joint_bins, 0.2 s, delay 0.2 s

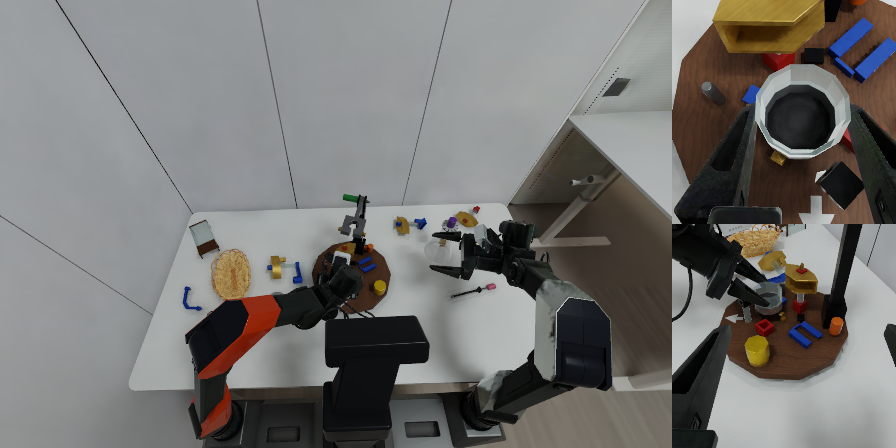R joints -12 92 -56 4 82 -43, 311 -228 213, 31 95 -11, 95 -31 2, 91. L joints -57 112 -69 1 32 -25, 325 4 84, 76 -23 -61, -30 -95 -1, 50. Camera -75 21 831, 62 0 -79, -3 -100 -2

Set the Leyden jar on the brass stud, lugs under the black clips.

128 128 128 128 128 128 254 130 134 118 131 126 130 21
